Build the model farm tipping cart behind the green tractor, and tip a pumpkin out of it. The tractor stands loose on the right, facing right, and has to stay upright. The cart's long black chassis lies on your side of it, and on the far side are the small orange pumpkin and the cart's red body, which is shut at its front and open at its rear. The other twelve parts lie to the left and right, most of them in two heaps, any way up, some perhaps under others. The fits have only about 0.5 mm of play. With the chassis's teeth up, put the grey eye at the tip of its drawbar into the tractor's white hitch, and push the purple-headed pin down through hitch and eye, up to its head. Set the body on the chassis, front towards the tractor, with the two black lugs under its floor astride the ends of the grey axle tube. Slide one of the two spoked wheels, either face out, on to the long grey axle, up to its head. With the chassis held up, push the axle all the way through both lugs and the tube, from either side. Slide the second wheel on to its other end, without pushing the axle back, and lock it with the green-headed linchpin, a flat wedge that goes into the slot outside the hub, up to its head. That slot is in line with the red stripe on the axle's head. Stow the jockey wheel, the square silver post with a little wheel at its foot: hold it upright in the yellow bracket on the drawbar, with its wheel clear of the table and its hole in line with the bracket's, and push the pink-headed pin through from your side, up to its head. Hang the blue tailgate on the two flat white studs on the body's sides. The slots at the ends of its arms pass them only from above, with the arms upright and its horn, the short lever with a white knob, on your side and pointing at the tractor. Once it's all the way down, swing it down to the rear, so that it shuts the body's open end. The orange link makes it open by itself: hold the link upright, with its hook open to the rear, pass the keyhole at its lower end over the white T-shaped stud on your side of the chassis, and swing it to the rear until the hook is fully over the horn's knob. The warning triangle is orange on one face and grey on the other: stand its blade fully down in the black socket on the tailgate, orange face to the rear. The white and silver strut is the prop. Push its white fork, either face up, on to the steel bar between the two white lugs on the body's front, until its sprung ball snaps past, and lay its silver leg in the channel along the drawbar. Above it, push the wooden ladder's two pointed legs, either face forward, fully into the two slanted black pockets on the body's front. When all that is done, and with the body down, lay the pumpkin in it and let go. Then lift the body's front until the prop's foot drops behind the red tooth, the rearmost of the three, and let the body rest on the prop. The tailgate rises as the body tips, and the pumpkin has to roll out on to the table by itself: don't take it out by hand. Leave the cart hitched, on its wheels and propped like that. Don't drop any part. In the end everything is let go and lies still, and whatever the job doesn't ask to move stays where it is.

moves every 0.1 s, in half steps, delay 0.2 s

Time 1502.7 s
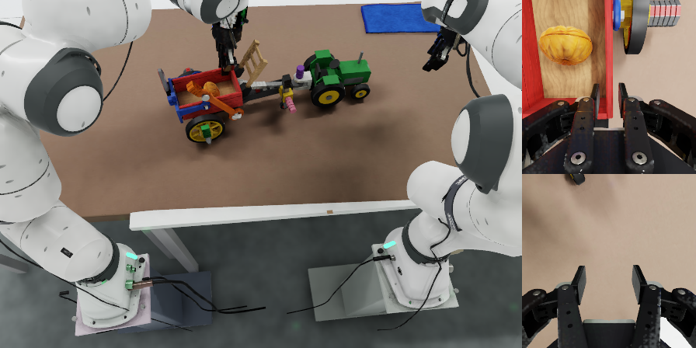C563 R617684430494598517539486591053e588588307 L475695431485599495471500596024e419598339

L502504502
hold
L502502502
L502502502
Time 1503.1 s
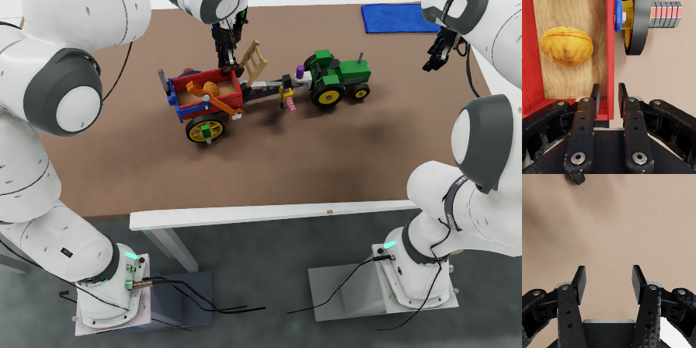C563 R617684430494598517539486591053e588588307 L475696431485599495470501596024e419598339

L502502502
L502502502
L502502502
L502502502500500502476
L502502502500500502476
L502502502500500502476
L502502502500500502491
L502502502500500502492
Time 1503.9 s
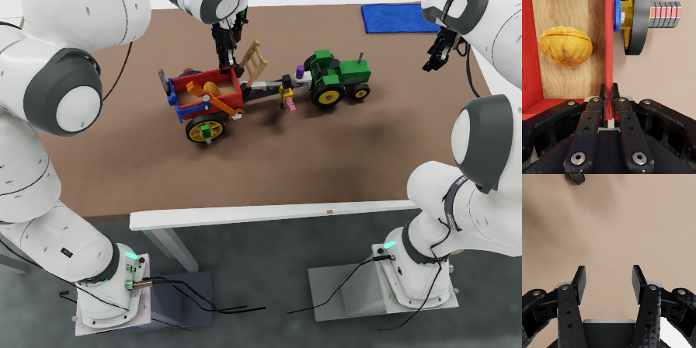C563 R617684430494598517539486591053e588588307 L475696431485599495470500596008e419598339

L502502502500500502492
hold
hold
hold
hold
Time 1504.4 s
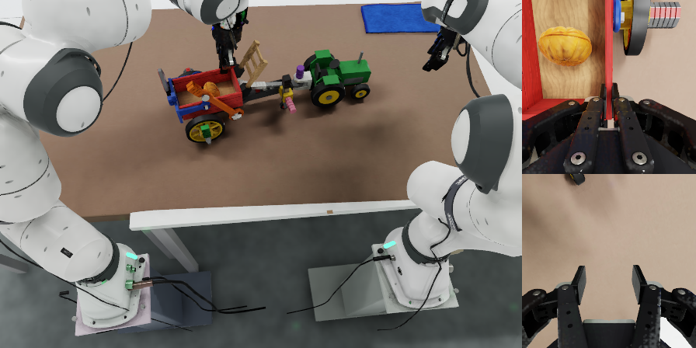C563 R617684430494598517539486591053e588588307 L475696431484599495470500596008e419598339

L500500500500500498492
L498498500500500496492
L494492498503500490492
L490488497503500484492
L484482495505500478492
L480476493508500472492
L475472490508500466492
L469466486508502464491
L465462484508502464491
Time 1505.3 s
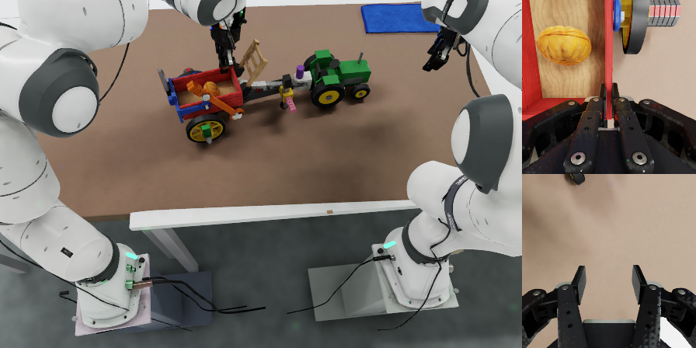C563 R617684430494598517539486591053e588588307 L475696432488599497470499595008e418597338

L461460483510502465491
L461462483510502465491
L459462481510502465491
L457462481510502465491
